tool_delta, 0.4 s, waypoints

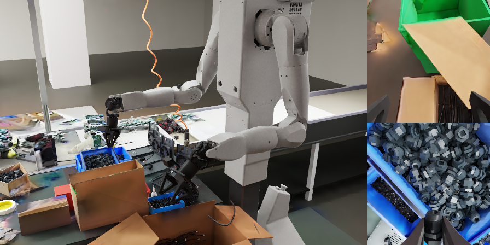R -382 744 1707, -10 97 -24, -94 -1 33, 19. L -57 683 1109, -64 61 -47, -48 15 86, 89. Base. Head -20 60. Camera 958, 0 34 94, 100 0 0

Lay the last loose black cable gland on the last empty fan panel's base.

R368518474496495525487 L500500500500500500499 B500500500
